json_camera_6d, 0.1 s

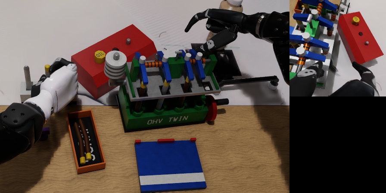R 112 -133 860, -75 49 44, -35 -86 37, 53, tips -1 82 174, -2 149 179, -14 100 120, -32 100 119, -50 103 119. L -209 -48 820, -49 -42 77, 87 -29 40, 23, tips -1 100 164, -4 142 174, 7 102 116, 26 106 115, 44 111 111. Camera 759, 16 -60 -78
{"right": {"position": [0.112, -0.133, 0.860], "rotation": [-0.560, -0.126, -0.819, -0.349, -0.861, 0.371], "gripper": 0.053, "thumb": [-0.001, 0.082, 0.174], "index": [-0.002, 0.149, 0.179], "middle": [-0.014, 0.100, 0.120], "ring": [-0.032, 0.100, 0.119], "little": [-0.050, 0.103, 0.119]}, "left": {"position": [-0.209, -0.048, 0.820], "rotation": [-0.060, -0.860, -0.506, 0.871, -0.293, 0.395], "gripper": 0.023, "thumb": [-0.001, 0.100, 0.164], "index": [-0.004, 0.142, 0.174], "middle": [0.007, 0.102, 0.116], "ring": [0.026, 0.106, 0.115], "little": [0.044, 0.111, 0.111]}}

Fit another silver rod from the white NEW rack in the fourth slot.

{"right": {"position": [0.107, -0.132, 0.857], "rotation": [-0.552, -0.124, -0.824, -0.357, -0.859, 0.368], "gripper": 0.057, "thumb": [-0.001, 0.082, 0.174], "index": [-0.002, 0.149, 0.179], "middle": [-0.014, 0.100, 0.120], "ring": [-0.032, 0.100, 0.119], "little": [-0.050, 0.103, 0.119]}, "left": {"position": [-0.210, -0.049, 0.820], "rotation": [-0.059, -0.858, -0.510, 0.869, -0.296, 0.397], "gripper": 0.029, "thumb": [-0.001, 0.101, 0.164], "index": [-0.004, 0.142, 0.174], "middle": [0.007, 0.102, 0.116], "ring": [0.026, 0.106, 0.115], "little": [0.044, 0.111, 0.111]}}
